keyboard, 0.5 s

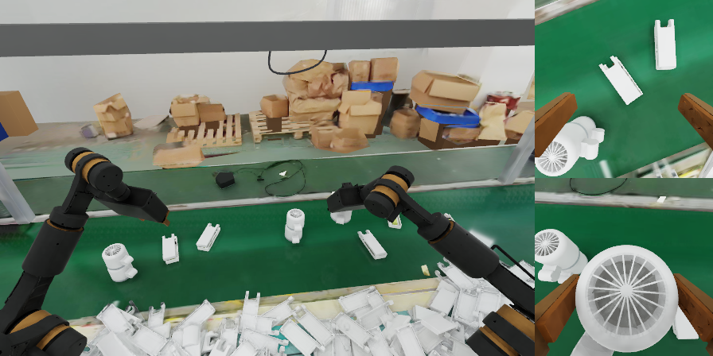R 222 485 596, -13 77 63, 98 1 19, 59. L -323 482 539, 11 90 41, 96 0 -27, 72. Base. Camera 654, 0 54 84, 100 1 0

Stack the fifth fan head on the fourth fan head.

R> a31 r1 w3 q2 x10 B 0 0 0.1
